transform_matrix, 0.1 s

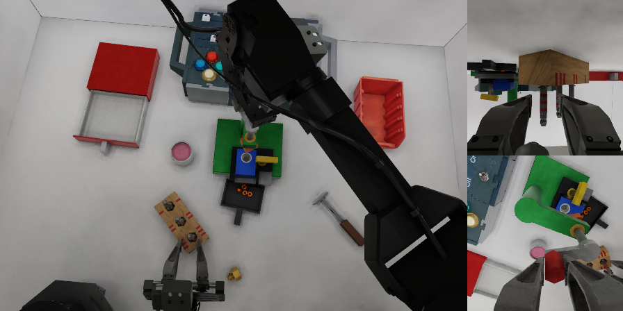R 404 16 271, 0 0 -100, -91 -42 0, 18. L 169 98 61, 93 6 -35, -6 100 0, 33. Camera 154 16 774, 29 1 -96, 9 -100 1
right matrix: 0.419 -0.908 -0.001 0.404 -0.908 -0.419 -0.001 0.016 0.001 0.001 -1.000 0.271; gripper: 0.018
left matrix: -0.354 -0.062 0.933 0.169 -0.024 0.998 0.058 0.098 -0.935 -0.002 -0.355 0.061; gripper: 0.033

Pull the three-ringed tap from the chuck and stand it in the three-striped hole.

right matrix: 0.422 -0.906 0.002 0.405 -0.906 -0.422 0.003 0.015 -0.001 -0.003 -1.000 0.270; gripper: 0.000
left matrix: -0.346 0.090 0.934 0.149 0.048 0.996 -0.078 0.083 -0.937 0.018 -0.349 0.071; gripper: 0.034
